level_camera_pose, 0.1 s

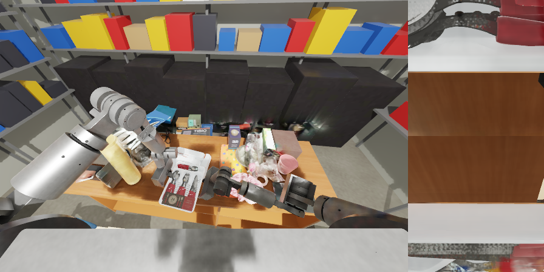R -32 858 362, -41 91 10, -25 0 -97, 96. L -256 852 420, 0 100 0, -25 0 -97, 96. Base. Camera 928, -1 72 69, 100 2 0
R492715340459591510475500403096 L436713355500600500475500403096 B500500500

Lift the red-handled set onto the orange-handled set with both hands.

R492715343459591510475500403096 L436713358500600500475500403096
